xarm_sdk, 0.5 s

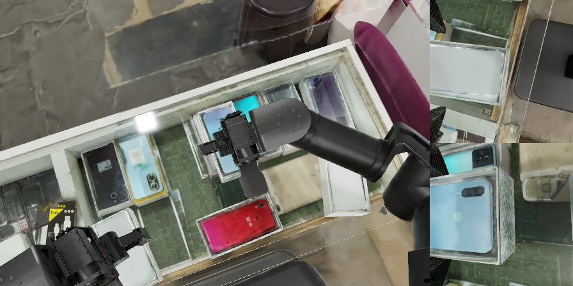R 442 -109 10, 26 0 -97, -1 100 0, 87. L 259 195 85, 1 -8 -100, -24 97 -8, 95. Camera 164 21 1052, 26 -9 -96, -34 -94 0
right.set_servo_cartesian([441.5, -108.9, 10.4, 179.9, 14.9, -179.5])
right.set_gripper_position(785)
left.set_servo_cartesian([258.7, 195.0, 84.8, -175.1, -0.5, -166.1])
left.set_gripper_position(850)

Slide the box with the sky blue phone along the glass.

right.set_servo_cartesian([441.5, -108.9, 10.5, 179.8, 14.9, -179.5])
right.set_gripper_position(687)
left.set_servo_cartesian([234.4, 191.2, 70.8, -178.1, -0.3, -170.7])
